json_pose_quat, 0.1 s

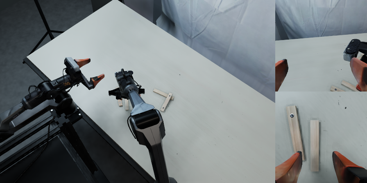R 235 125 55, 16 14 -98, 72 -69 1, 45. L 181 272 202, 98 -14 -17, -15 -99 -2, 100. Camera -161 -305 1074, 38 35 -86, 68 -73 0
{"right": {"position": [0.235, 0.125, 0.055], "rotation": [0.035, -0.915, -0.390, -0.102], "gripper": 0.045}, "left": {"position": [0.181, 0.272, 0.202], "rotation": [0.042, 0.762, -0.061, 0.643], "gripper": 0.100}}

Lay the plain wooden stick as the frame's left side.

{"right": {"position": [0.234, 0.131, 0.057], "rotation": [0.046, -0.912, -0.393, -0.107], "gripper": 0.046}}
